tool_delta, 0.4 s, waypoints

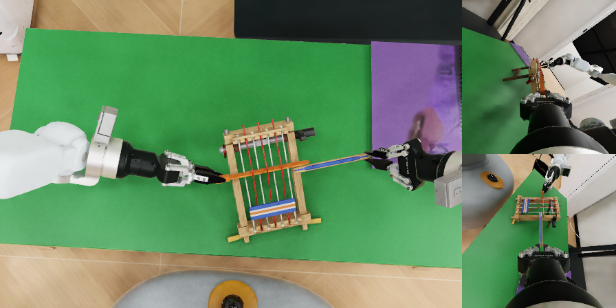R 265 1095 292, -58 74 34, -17 -52 84, 11. L -21 1089 249, 96 24 -13, 12 -80 -59, 16. Camera 1461, 0 97 26, 100 0 0

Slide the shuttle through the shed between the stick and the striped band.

R566500539500501500489 L500500500500500500484
